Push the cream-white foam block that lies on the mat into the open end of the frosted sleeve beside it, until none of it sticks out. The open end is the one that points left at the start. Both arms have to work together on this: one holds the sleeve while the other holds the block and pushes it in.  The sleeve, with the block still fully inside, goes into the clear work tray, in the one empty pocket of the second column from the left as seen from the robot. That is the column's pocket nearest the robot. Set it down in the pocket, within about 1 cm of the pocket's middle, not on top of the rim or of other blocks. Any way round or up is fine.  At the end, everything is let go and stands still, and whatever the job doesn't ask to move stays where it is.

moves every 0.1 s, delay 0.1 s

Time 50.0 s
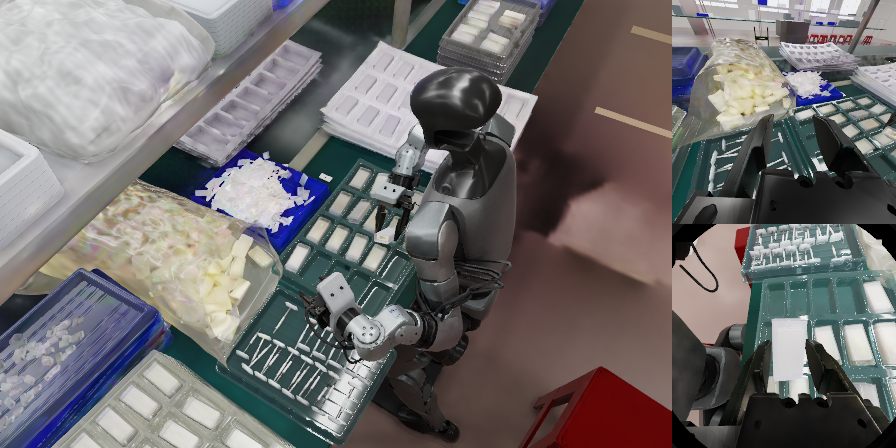C553 R528746427472567431414515549036e567717489 L488723386441526577578495562043e550732367

R511506485
R510506487
R510505488
R510504488
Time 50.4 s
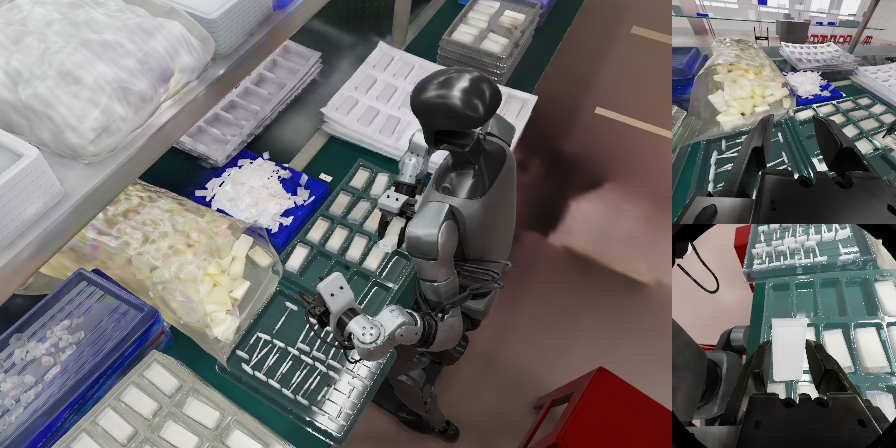C553 R529747423472567431414515549036e566720487 L488723386441526577578495562043e550732367

R510504488e496502496
R510504488e496502497
R509503489
R507503494
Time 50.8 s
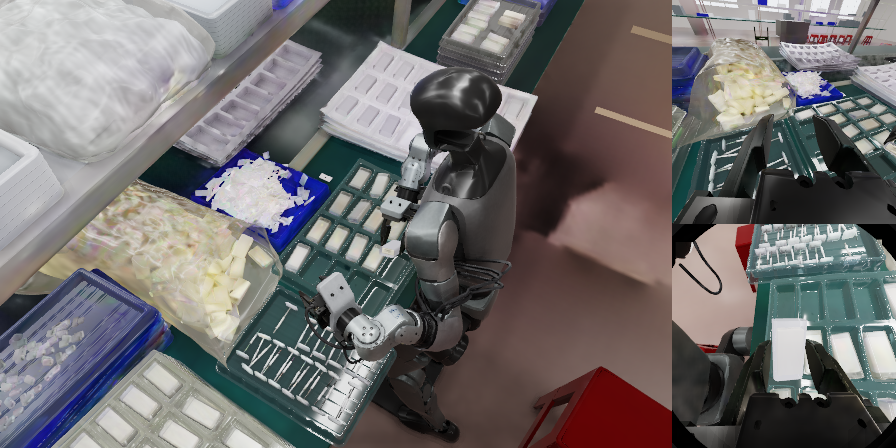C553 R530748421472568432414515549036e565720486 L488723386441526577578495562043e550732367

R506501495
R506500495
R506501495
R506501495
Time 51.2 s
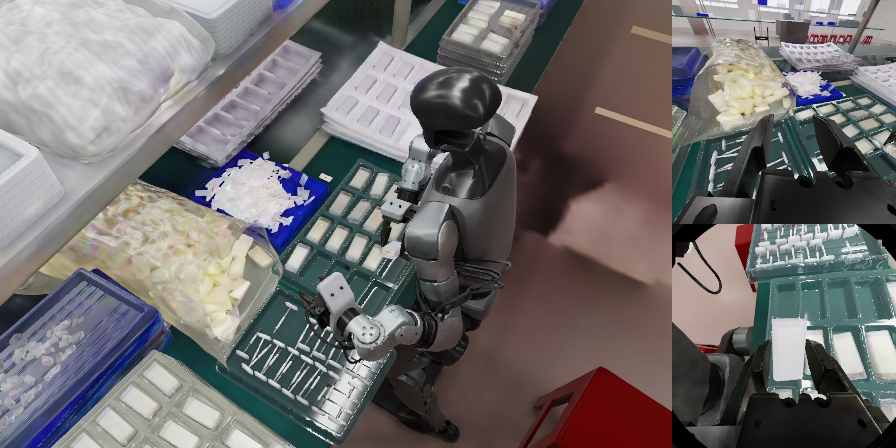C553 R530748420473567431414515549036e565721486 L488723386441526577578495562043e550732367

R505501497
R503500498
R501499498
hold
